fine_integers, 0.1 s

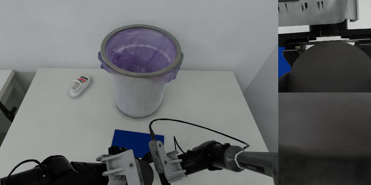R 149 0 83, -18 86 -47, 97 25 8, 80. L 139 15 162, 22 -65 -72, -97 -24 -8, 83. Camera -8 16 690, 63 -1 -77, 0 -100 2
14936,27,8344,-12979,-17611,-8709,8028,13854,1469,16237,20162,-16380,8784,8253

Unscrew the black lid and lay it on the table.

15126,39,8456,-13013,-17584,-8920,3916,14318,1511,16280,21957,-14233,9699,4230
